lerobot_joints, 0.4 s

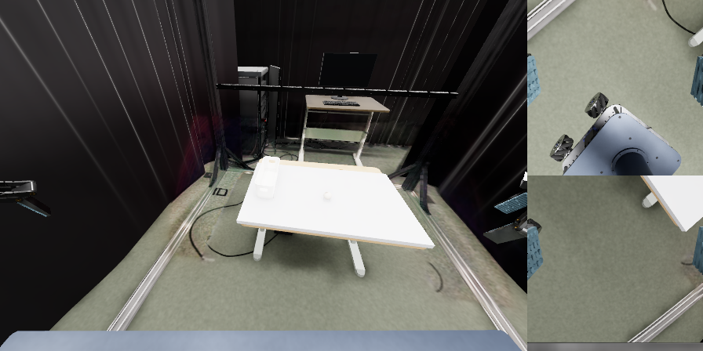R joints 51 -3 -111 102 122 -20, 348 -488 333, 29 1 -96, 64 -75 19, 84. L joints -53 -4 -110 78 -126 119, 345 501 327, 27 0 -96, 63 -76 18, 84. Torso joints 0. Base. Camera 103 -1 631, 81 0 -58, 0 -100 0
{"right_j1.pos": 51.0, "right_j2.pos": -3.4, "right_j3.pos": -110.8, "right_j4.pos": 102.1, "right_j5.pos": 121.9, "right_j6.pos": -20.4, "right_grip.pos": 100, "left_j1.pos": -53.1, "left_j2.pos": -4.2, "left_j3.pos": -110.1, "left_j4.pos": 78.0, "left_j5.pos": -125.7, "left_j6.pos": 119.2, "left_grip.pos": 100, "t1.pos": 0.0, "forward.pos": 0.0, "left.pos": 0.0, "turn_left.pos": 0.0}

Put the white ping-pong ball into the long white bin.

{"right_j1.pos": 51.0, "right_j2.pos": -3.4, "right_j3.pos": -110.8, "right_j4.pos": 102.1, "right_j5.pos": 121.9, "right_j6.pos": -20.4, "right_grip.pos": 100, "left_j1.pos": -53.1, "left_j2.pos": -4.2, "left_j3.pos": -110.1, "left_j4.pos": 78.0, "left_j5.pos": -125.7, "left_j6.pos": 119.2, "left_grip.pos": 100, "t1.pos": 0.0, "forward.pos": 17.7, "left.pos": 7.4, "turn_left.pos": 1.2}
